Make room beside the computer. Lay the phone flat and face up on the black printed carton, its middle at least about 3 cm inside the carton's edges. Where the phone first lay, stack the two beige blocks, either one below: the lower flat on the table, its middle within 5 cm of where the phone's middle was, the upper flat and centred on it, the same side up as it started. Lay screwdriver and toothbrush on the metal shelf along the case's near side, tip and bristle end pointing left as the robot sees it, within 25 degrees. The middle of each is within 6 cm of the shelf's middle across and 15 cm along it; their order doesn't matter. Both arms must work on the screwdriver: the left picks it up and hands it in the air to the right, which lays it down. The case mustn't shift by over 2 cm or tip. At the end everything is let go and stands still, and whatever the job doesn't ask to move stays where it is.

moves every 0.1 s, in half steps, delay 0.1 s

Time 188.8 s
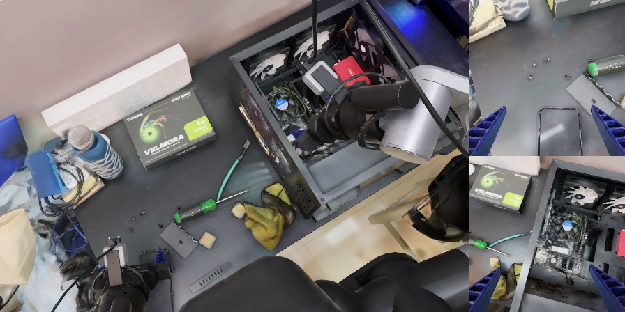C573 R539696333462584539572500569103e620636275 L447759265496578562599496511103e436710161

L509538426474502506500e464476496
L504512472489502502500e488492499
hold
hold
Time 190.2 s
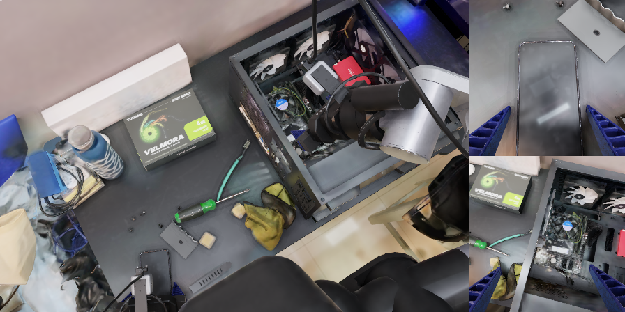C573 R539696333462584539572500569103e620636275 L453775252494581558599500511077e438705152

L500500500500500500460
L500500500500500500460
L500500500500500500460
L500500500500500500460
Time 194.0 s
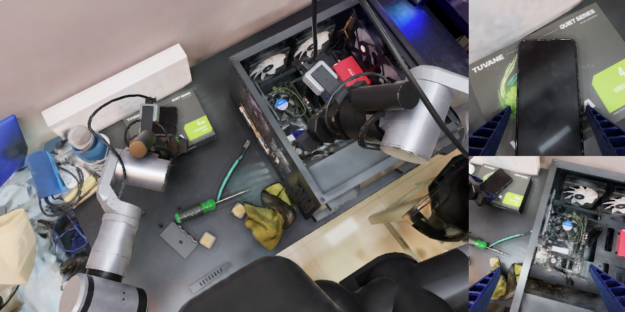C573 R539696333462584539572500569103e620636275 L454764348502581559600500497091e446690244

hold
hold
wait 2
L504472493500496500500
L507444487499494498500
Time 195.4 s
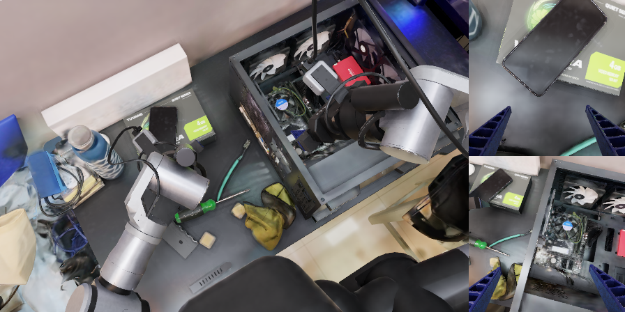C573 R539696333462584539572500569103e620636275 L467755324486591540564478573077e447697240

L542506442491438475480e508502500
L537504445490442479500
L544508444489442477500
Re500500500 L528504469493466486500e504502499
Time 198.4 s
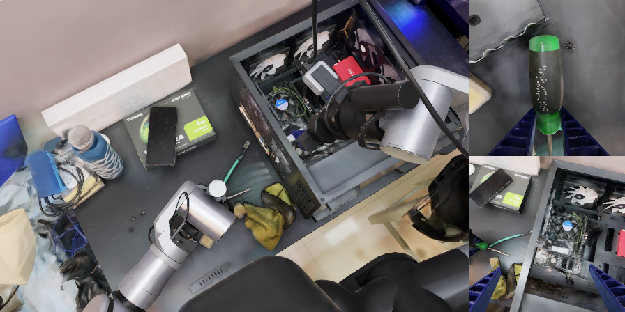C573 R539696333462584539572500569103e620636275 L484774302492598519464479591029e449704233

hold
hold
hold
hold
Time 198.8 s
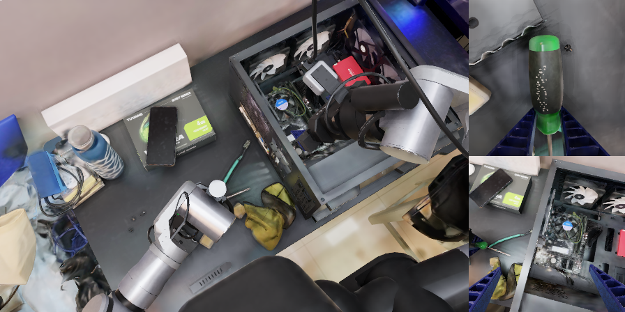C573 R539696333462584539572500569103e620636275 L483774302492598519464479591029e449704234

hold
L500472502502504499490
L501446502504508499490
L507428512519526496490
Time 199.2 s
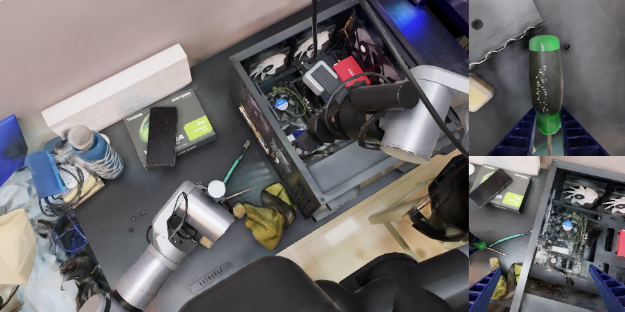C573 R539696333462584539572500569103e620636275 L483769301493598521466478592029e445703233

L515424516533546491490e419482477
L518432512537552490490e411482467
L518436512539554493490
L521440509537552490490
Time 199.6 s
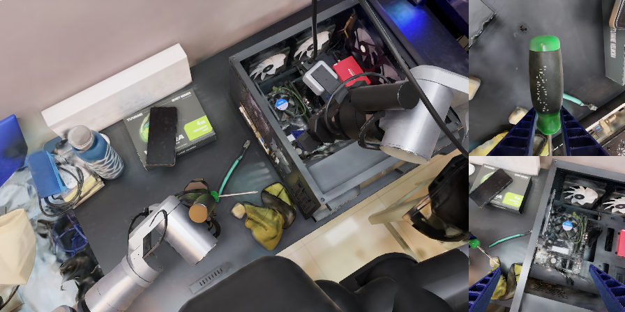C573 R539696333462584539572500569103e620636275 L486755305508590542494458591029e433700228

L517440508537550492490
L516438510537550492490
L516438512537552490490
L513440513537550490490
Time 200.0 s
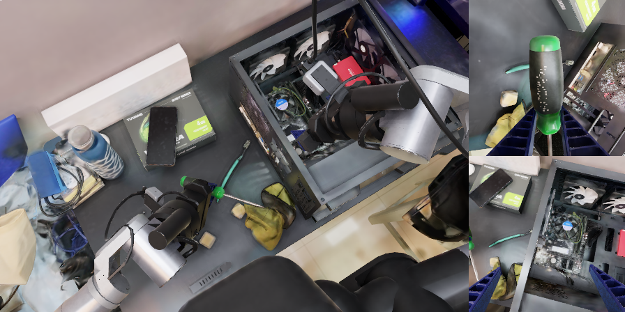C573 R539696333462584539572500569103e620636275 L491742307535575557524434571029e420696220

L511440515535548492490e466472480
L509440514537548492490e473470494
L507446516533544491490
L499468514519526496490
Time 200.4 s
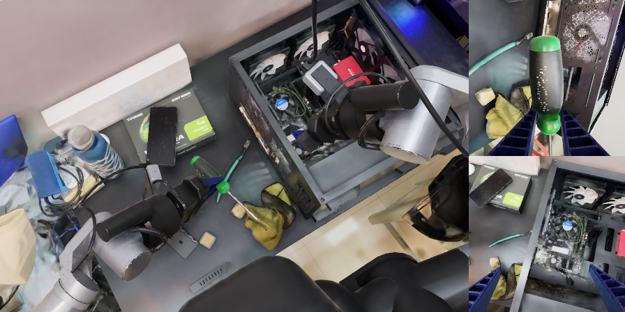C573 R539696333462584539572500569103e620636275 L495730308562555556541417538029e413690216

L501468515519524496490
L504472509517520496490
L505464513522526493490
L511462507522532493490
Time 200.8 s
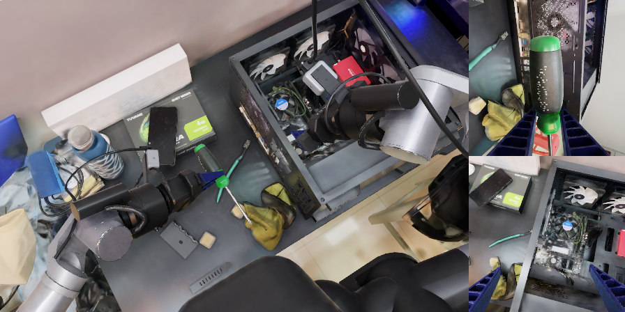C573 R539696333462584539572500569103e620636275 L495723310574546550544412516029e413689218

L503466513518524494490
L502482509509512498490
L501494506
hold
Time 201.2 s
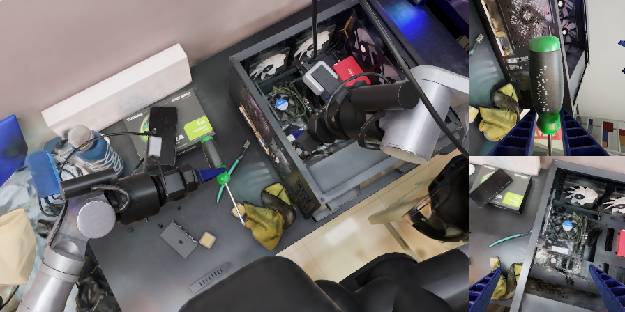C573 R539696333462584539572500569103e620636275 L496718311581539543543410501029e416691222

hold
L502496500
L502496500
hold
hold
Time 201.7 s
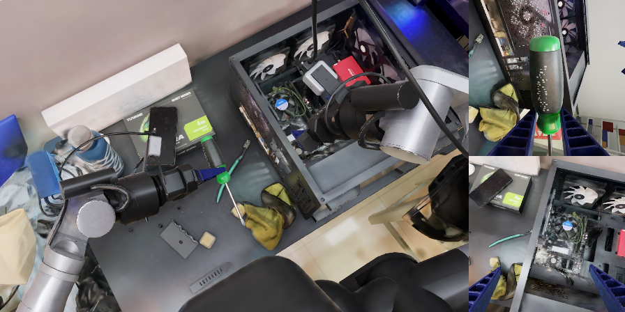C573 R539696333462584539572500569103e620637275 L496718311582539543543409501029e417691222

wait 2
Re500500500
R498502500498502501500e500504502
R494502499495502505500e499508504
R492504500494504507500e501510504
R487506501492504508500e501514506
R484506500489506512500e500518508
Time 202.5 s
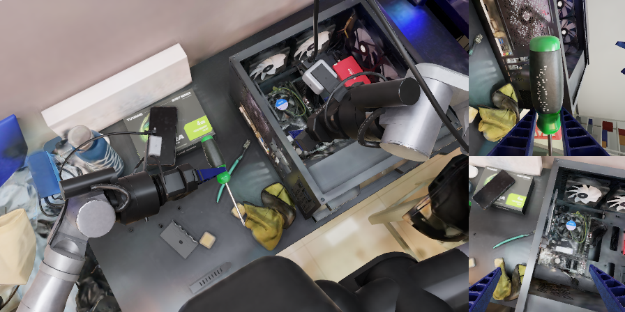C573 R538697333460584537573505568103e620638276 L496718311582539543542409501029e417691222

R480506497489506514500e500520510
R476508497487506513500e497522512
R472510496484506515500e494522517
R468510495484504515500e494524519
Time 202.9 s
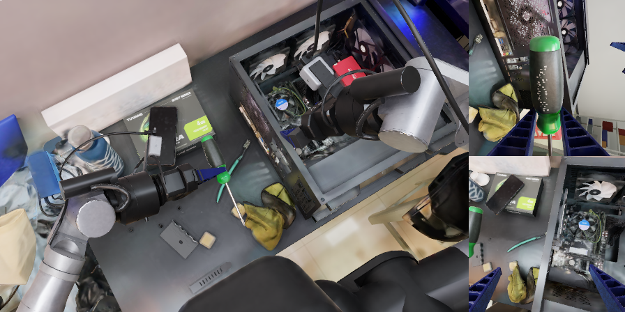C573 R533699332452583530575520563103e619643279 L496718311582539543542409501029e417691222

R463510493482504514500e491524522
R459510492482504516500e486524525
R457510492480502514500e486522525
R453510489481502512500e481520530
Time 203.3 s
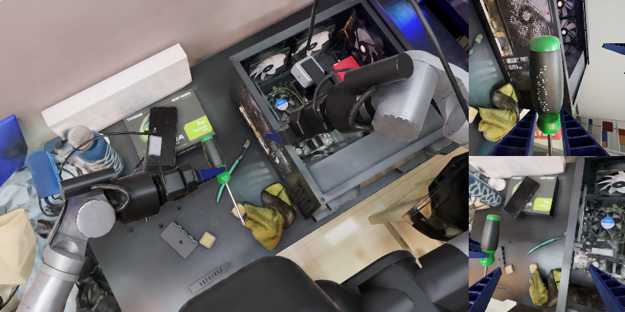C573 R524701330444581520573536558103e617647284 L496718311582539543542409501029e417691222

R452508487481500512500e479518530
R452508485479500510500e476514531
R452508487482500508500e474510533
R452508485482498506500e472506533
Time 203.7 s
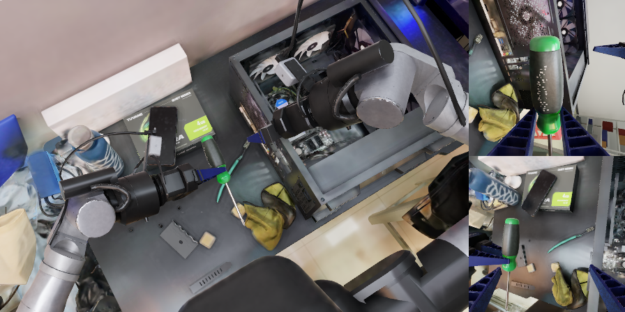C573 R516703327439579510570548553103e613650289 L496718311582539543542409501029e417691222

R456508486483498504500e470502532
R458506488485498503500e469500530
R461506489487498501500e469496530
R465504490488498499500e469492528
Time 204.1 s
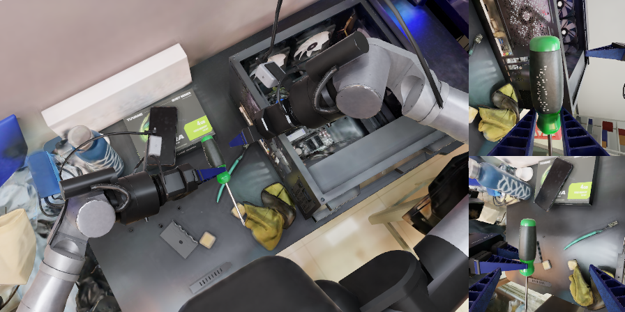C573 R506704324437578499568556547103e606650296 L496718311582539543542409501029e417691222

R469504491488498497500e469490526
R473504494491500496500e470488522
R479504495493500494500e473486518
R482502498495500497500e476484515
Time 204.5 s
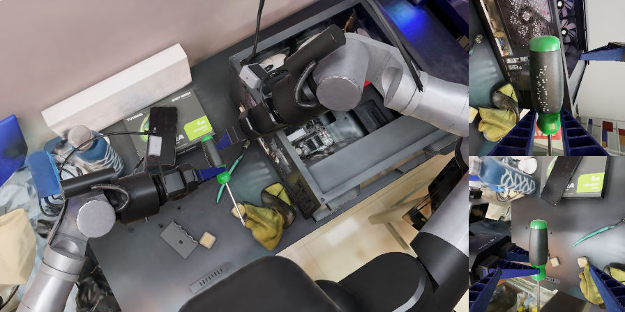C573 R501705322439579494569557544103e601648300 L496718311582539543542409501029e417691222

R484502498495500497500e481486512
R489502502e481488510
R492502500497500495500e486490509
R494502501e488492506
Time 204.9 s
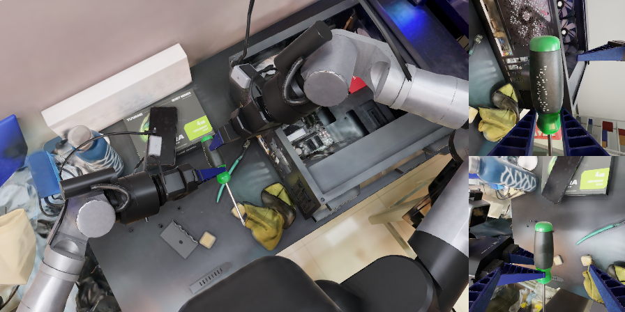C573 R498706322441580491571557542103e597646303 L496718311582539543542409501029e417691222

R496500501e493494503
Re498496500
hold
hold
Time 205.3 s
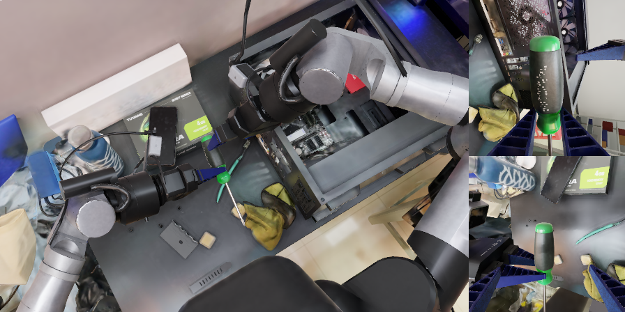C573 R498706322441581490571557542103e596645304 L496718311582539543542409501029e417691222

hold
hold
R488514497500502500460
R478528497500502500460
R470540489498500500463
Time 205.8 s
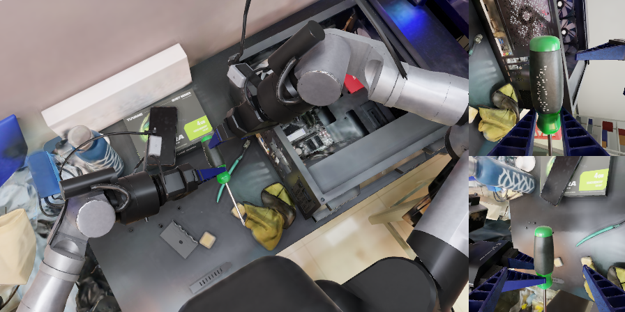C573 R496707322441580492571557541079e595646304 L496718311582539543542409501029e417691222

R467544490498502500482
R473538492498500500493
R481530494
R490516498498500500460
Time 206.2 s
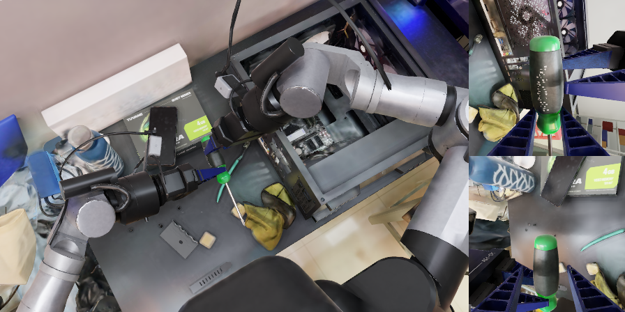C573 R490716321441580491571557541052e591650307 L496718311582539543542409501029e417691222

R498506500498502500460
R500502500500502500463
R500502498500500500470
R500502498500500500470
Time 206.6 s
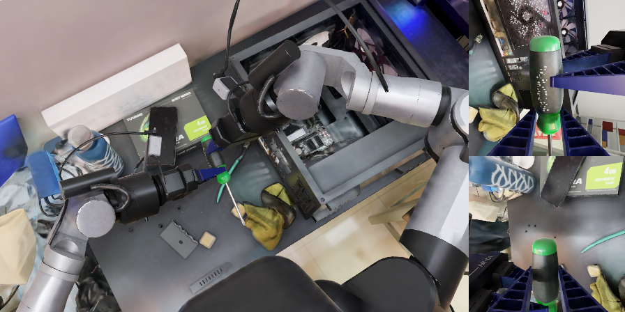C573 R489716321441580491572557540030e590651307 L496718311582539543543409501029e417691222

R500502498500500500470
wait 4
L500500500500500498531
L500500500500500498531
L496500499500500500525
L495502497500500502506
